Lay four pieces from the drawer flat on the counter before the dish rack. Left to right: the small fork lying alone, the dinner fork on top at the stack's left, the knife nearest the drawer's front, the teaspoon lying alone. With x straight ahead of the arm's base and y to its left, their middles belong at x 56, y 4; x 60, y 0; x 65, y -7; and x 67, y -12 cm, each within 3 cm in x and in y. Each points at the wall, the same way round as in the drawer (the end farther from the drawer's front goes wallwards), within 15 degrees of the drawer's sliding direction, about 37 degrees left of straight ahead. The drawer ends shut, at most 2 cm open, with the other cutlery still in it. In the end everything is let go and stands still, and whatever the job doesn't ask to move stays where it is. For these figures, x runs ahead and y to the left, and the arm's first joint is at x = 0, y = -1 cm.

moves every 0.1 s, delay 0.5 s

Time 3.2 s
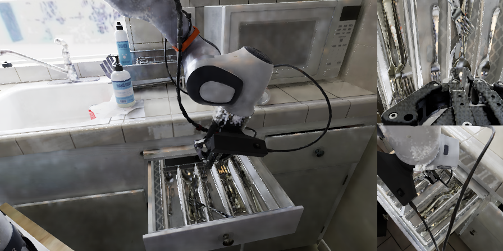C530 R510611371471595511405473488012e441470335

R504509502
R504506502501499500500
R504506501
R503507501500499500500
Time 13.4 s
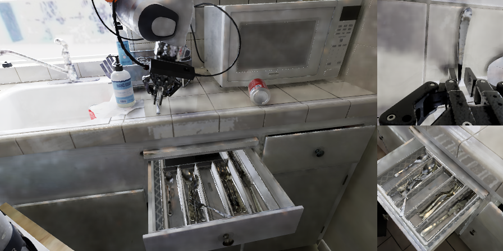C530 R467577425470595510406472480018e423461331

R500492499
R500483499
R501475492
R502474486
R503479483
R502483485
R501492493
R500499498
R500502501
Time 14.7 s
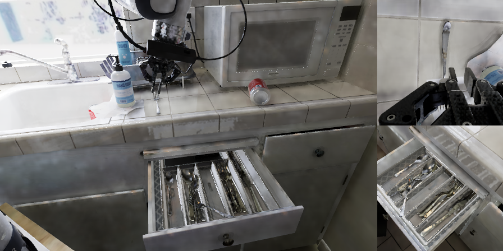C530 R468563418470595510406472480018e421457322

R519504480501500498522
R525505471501500497519
R522504471500500496509
R520504474500500496500
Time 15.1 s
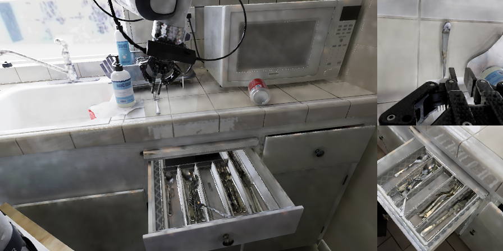C530 R468564418470595510406472480018e421457322

R522505474501501497500
R524504473501501497500
R523504473501500497500
R521505474500500496500
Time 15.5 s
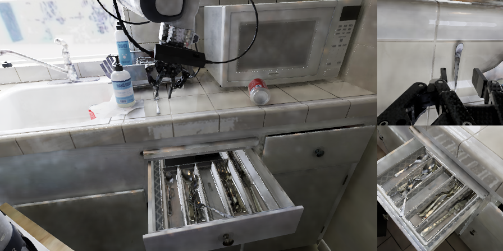C530 R477565409474596510405476480040e422457318

R522506474501500496500
R522507474501500496500
R522510475501500497500
R522513476500501496500
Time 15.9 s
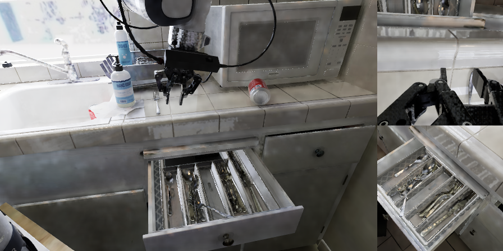C530 R487567398478597511404481481040e422456314

R522516478500501496500
R521520481500500496500
R520524483501500497500
R519527485501500497500
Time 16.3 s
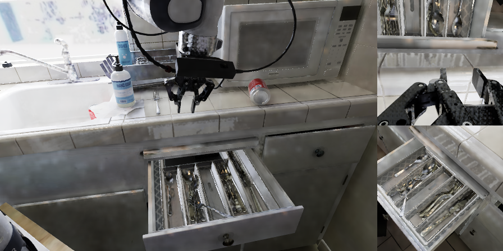C530 R496570387484598512403486482040e423455311

R516529489
R514531493501500498500
R514532495501501498500
R512534497500501497500
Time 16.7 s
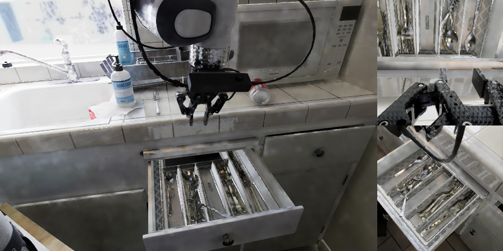C530 R505577379489599512402491483040e425456312

R509534499
R508534501501500498500
R509534501
R508529501501500498500
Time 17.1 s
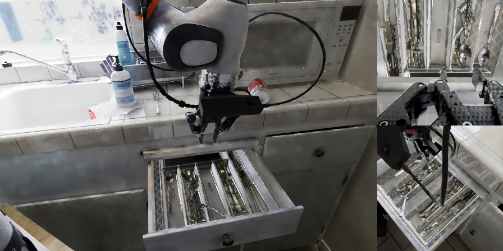C530 R511590374492599513402494483040e430459319

R506524502
R505519502
R504513501
R504511501
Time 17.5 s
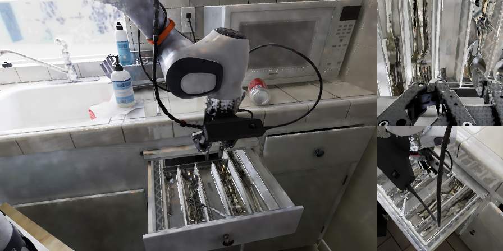C530 R514602374495599513401497484040e435463327

R503510501501500499500
R503509501
R502508501
R502507501
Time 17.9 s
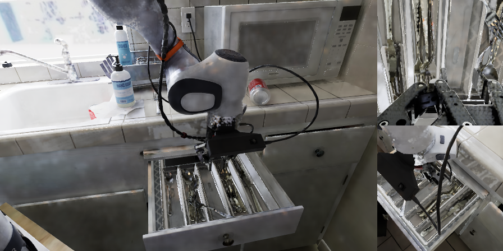C530 R516612374496599513401498484040e440468333

R503508501
R503508500
R502505501
R501502501
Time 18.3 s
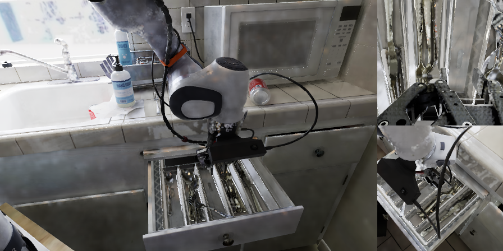C530 R517615374497599513401499484040e442470334

hold
hold
hold
R498511504
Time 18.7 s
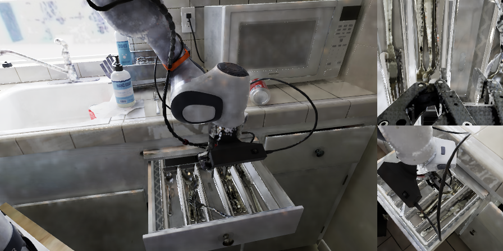C530 R518618374497599513401499484040e443471336

R497520507
R498526506
R501522503
R501514500
R500509500
R498507501
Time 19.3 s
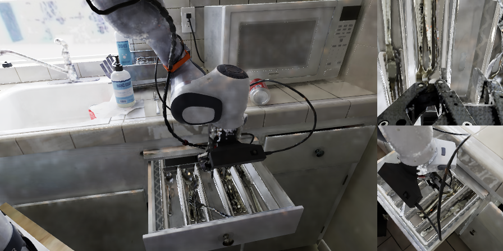C530 R517620375497599514401499484040e444473337

R498506501
R499507500
R499508499
R499507499
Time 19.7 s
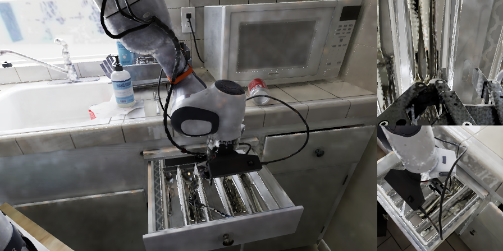C530 R517629376497599514401499484040e448478340

R499503500
R501501501
R504500501
R507499502
